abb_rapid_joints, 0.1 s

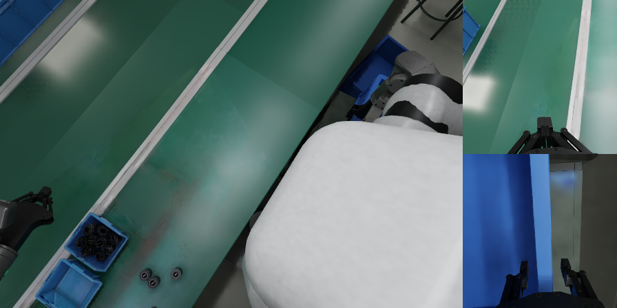R joints -66 22 41 -101 -49 -41 58, -32 -461 -20, -2 17 -98, 100 8 0, 43. L joints -45 64 42 -85 -34 10 -61, 513 240 284, 38 -74 -56, -92 -29 -25, 0. Camera 147 50 889, 12 -18 -98, -82 -57 0
T_ROB_R: MoveAbsJ [-65.8,22.4,40.8,-100.7,-48.6,-40.9,57.5], vmax, fine, tool0;
T_ROB_R: g_MoveTo 43.0;
T_ROB_L: MoveAbsJ [-44.9,64.4,42.4,-84.7,-34.4,9.5,-60.8], vmax, fine, tool0;
T_ROB_L: g_MoveTo 0.0;

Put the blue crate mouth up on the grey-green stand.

T_ROB_R: MoveAbsJ [-71.5,23.1,47.0,-106.3,-40.9,-41.4,62.3], vmax, fine, tool0;
T_ROB_R: g_MoveTo 43.8;
